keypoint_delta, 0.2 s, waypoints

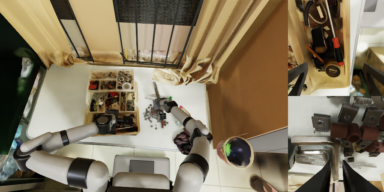R 122 1196 464, -9 88 48, -98 0 -18, 18. L -164 1016 255, 0 100 1, -6 1 -100, 89. Camera 1220, 1 92 39, 100 -1 0

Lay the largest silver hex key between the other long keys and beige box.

R501502500505501499496501498 L501501498
